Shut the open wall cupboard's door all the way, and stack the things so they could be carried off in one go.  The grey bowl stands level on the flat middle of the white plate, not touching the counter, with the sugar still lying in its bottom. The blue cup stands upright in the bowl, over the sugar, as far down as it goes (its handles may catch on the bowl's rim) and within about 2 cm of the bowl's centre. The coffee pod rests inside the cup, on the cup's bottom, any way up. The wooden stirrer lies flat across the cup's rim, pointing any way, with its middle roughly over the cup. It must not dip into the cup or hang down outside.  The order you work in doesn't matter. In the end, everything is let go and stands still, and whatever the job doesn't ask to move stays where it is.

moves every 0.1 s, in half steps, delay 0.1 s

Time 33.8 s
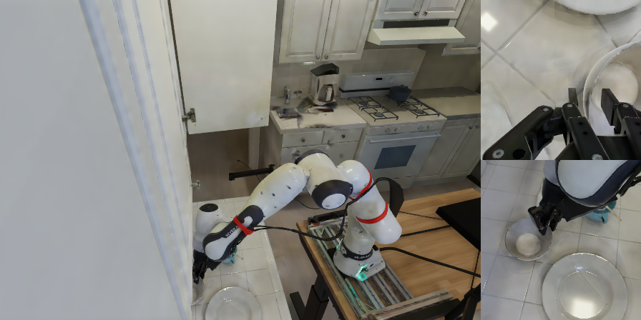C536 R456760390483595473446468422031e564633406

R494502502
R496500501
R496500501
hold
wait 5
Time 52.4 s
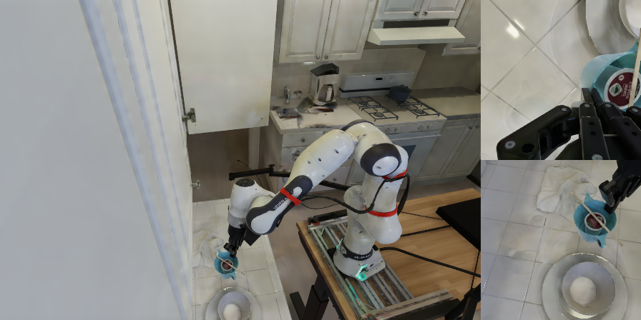C536 R492736400486597480444475421004e599609415

R535454419
R535456421
R533458421
R533468421
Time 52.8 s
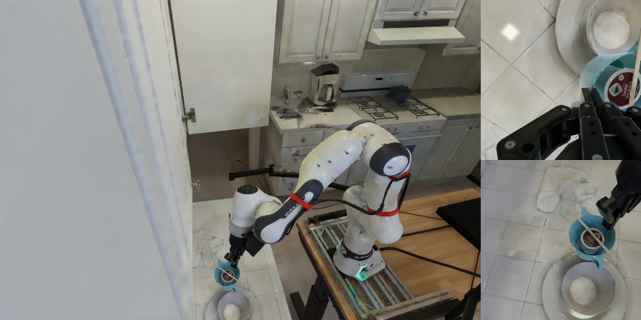C536 R493732386485597480444475421004e602608413

R532476425
R528482447
R523496461
R517504471
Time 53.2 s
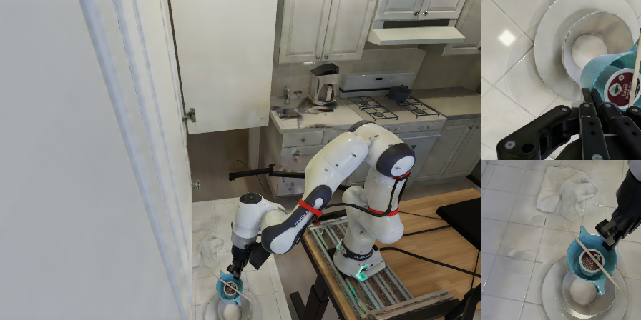C536 R496731375487597479444475421004e603608412

R514510474
R512516476
R506512484
R504512491
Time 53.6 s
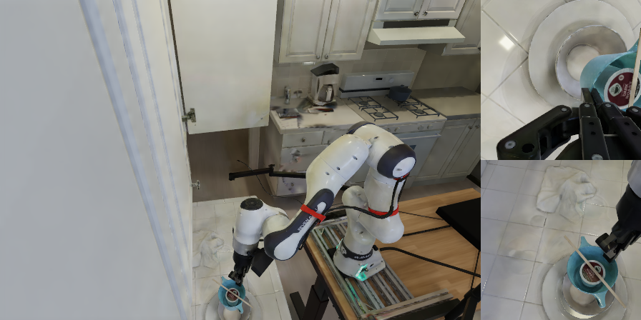C536 R498733371488597479444476421004e603608411

R503510495
R503510495
R502512493
R504512491
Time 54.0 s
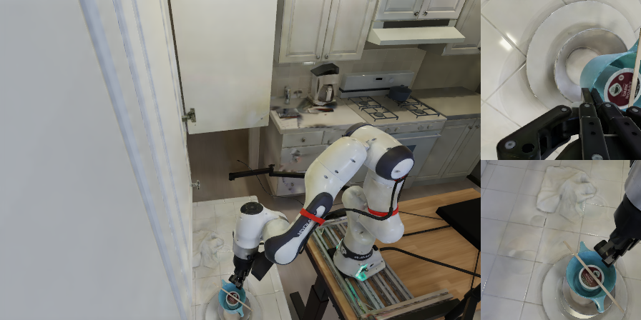C536 R498735370488597480444476421004e601609410

R504512491
R504506493
R503500497
R504496499
